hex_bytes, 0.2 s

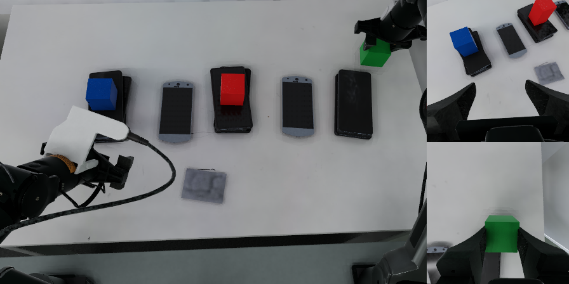R 371 663 521, 3 98 21, 99 0 -12, 48. L -190 610 238, 20 83 53, 94 0 -35, 93. Camera 728, 1 92 40, 100 -1 0

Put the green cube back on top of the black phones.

6AE78E7808008008008B8800800800800800800000
